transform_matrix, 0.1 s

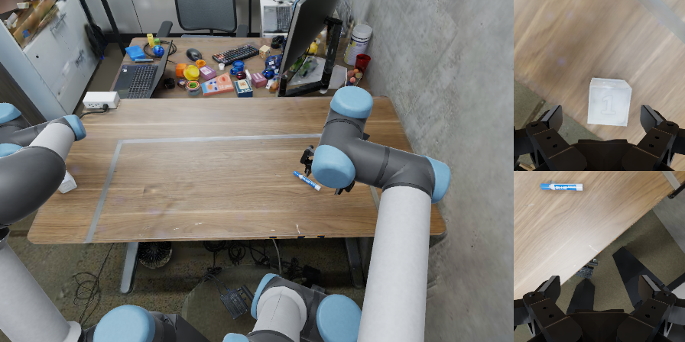R 327 -245 314, 1 0 -100, -67 -75 0, 85. L 554 656 86, 0 0 -100, -80 -60 0, 85. Camera -96 -37 985, 57 -4 -82, -4 -100 2
right matrix: 0.746 -0.665 0.010 0.327 -0.665 -0.747 -0.004 -0.245 0.011 -0.004 -1.000 0.314; gripper: 0.085
left matrix: 0.600 -0.800 0.003 0.554 -0.800 -0.600 0.003 0.656 -0.001 -0.004 -1.000 0.086; gripper: 0.085

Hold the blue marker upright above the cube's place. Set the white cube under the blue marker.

right matrix: 0.746 -0.665 0.010 0.327 -0.665 -0.747 -0.004 -0.245 0.010 -0.004 -1.000 0.314
left matrix: 0.598 -0.802 0.000 0.552 -0.802 -0.598 0.002 0.664 -0.001 -0.001 -1.000 0.078
